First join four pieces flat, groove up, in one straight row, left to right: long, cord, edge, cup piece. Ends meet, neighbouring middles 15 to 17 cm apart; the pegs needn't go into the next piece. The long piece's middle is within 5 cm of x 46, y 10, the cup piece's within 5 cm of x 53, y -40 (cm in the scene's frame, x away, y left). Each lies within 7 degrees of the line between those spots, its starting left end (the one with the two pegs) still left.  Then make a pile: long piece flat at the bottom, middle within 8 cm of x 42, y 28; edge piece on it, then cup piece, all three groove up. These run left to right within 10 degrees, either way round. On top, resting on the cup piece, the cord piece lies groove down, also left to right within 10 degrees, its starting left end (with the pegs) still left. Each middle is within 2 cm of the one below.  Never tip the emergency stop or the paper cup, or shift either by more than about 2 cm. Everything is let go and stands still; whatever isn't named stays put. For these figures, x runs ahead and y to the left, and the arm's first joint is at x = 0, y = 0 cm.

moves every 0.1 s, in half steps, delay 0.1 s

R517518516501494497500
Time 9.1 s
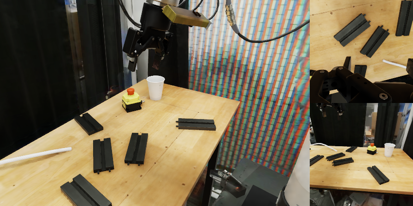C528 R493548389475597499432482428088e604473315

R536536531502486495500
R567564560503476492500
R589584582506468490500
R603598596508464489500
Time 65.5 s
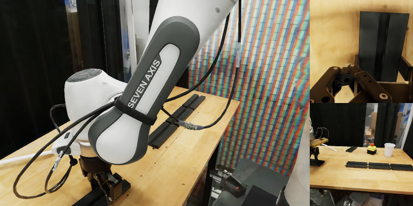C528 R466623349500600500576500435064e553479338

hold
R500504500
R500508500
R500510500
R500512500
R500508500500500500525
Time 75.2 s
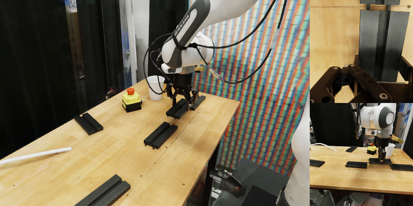C528 R530614455500600500584500446064e568481364

R442494408500504500490
R424490377501506502490
R413488356501506502490
R410486346502506504490
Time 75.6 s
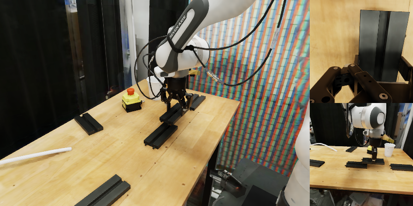C528 R521614442501600499583498444064e568479359

R415484346504506503490
R417484347504506503490
R419484350504508503490
R417484351502508504490
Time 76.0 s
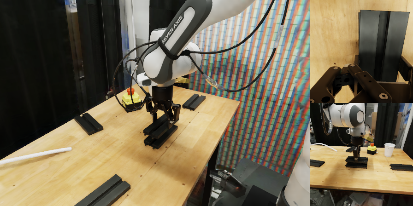C528 R505613415502600499581498441064e569475348

R416486354502508504490
R416488357502508504490
R414490358502508504490
R412494359502508504490
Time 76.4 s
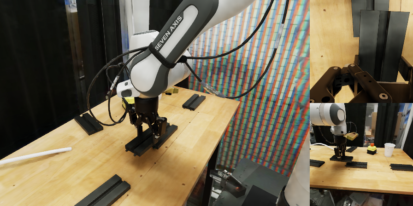C528 R493611394502600499579498439064e569474341

R409496358502508504490
R408496359502508504490
R407500361502506504490
R405504367
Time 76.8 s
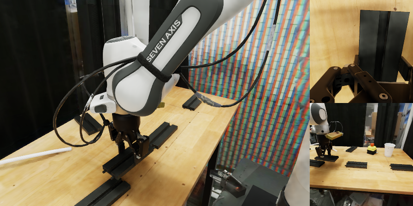C528 R481611371501600499577499436064e568474336

R411520388
R418540409
R433554444
R445560467
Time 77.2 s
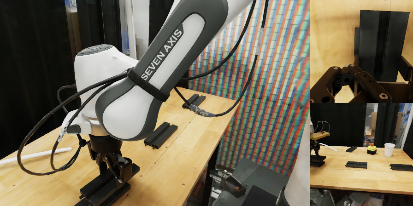C528 R471613351500600501577500436064e563475334

R458546488
R465530498
R469516500
R471506501
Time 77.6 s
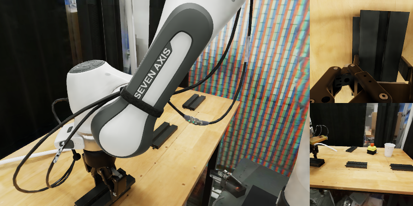C528 R469618349501600500576499435064e558477336

R474504502
R476504501
R476504501
R476504501
R476504501
R476506501
R476506501
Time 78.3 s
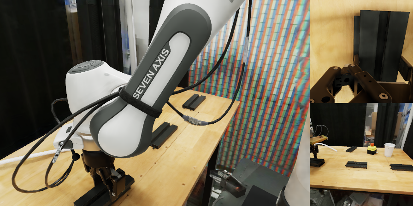C528 R468618349501600500576500435064e557477336

R480506501
R482506500
R484506499
R484506499
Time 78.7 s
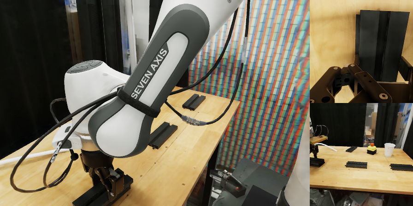C528 R468618349500600500576500435064e557477336

R485504501
R484504499
R487504500
R488504499
R489504501
R489504501
R491504500
R491504500
R491502500
R491502500
R491502500
R491502500
R491502500
R491502500
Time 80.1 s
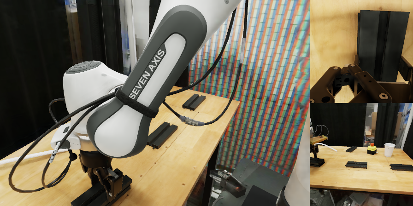C528 R467619349500600500576500435064e556477337

R494502501
R496502502
hold
hold
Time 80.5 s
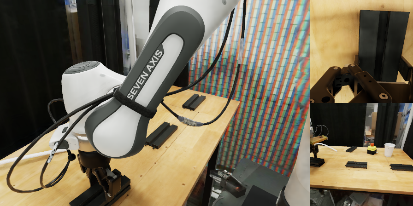C528 R466619349500600500576500435064e556478337

hold
hold
R500504500
R500510500
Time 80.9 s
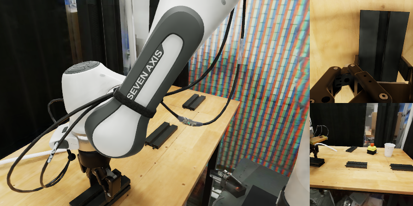C528 R466619349500600500576500435064e555478337

R500512500
R500512500
R500508500500500500525
R500504500500500500525
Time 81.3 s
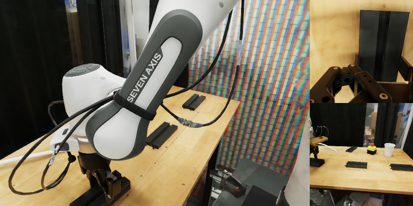C528 R466620349500600500576500435064e555478338

R500502500500500500525
R503502501500500500515
R505472504500500500506
R506440508
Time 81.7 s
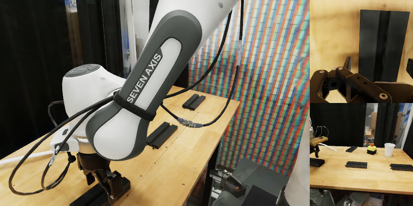C528 R465620349500600500576500435089e555478338

R533418546
R563404580499498498500
R593426616498496496500
R614454635498494496500
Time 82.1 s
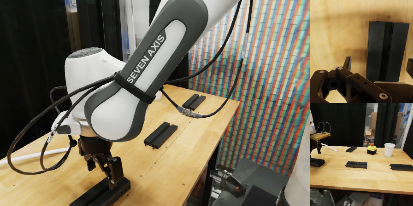C528 R466612358498600501576502435089e560476337

R626480640496492497500
R627494635496492497500
R623496630495492498500
R617496627495492498500
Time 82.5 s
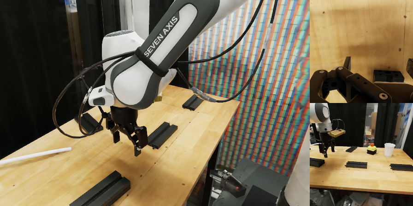C528 R484609386500600502577501437089e568474339

R609494626496492500500
R607494625496492500500
R605496626496492500500
R600496631496492502500
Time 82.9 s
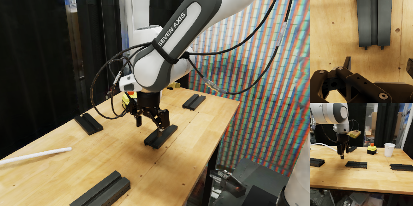C528 R501609408501600502579501438089e571474343

R594498636496492502500
R589502639494492501500
R585504641494492501500
R584508641493492499500
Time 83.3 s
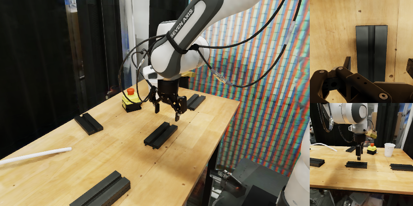C528 R517608431500600504580502440089e573475349

R584508641493492499500
R583508644491492500500
R581508645492492502500
R580506648492492502500
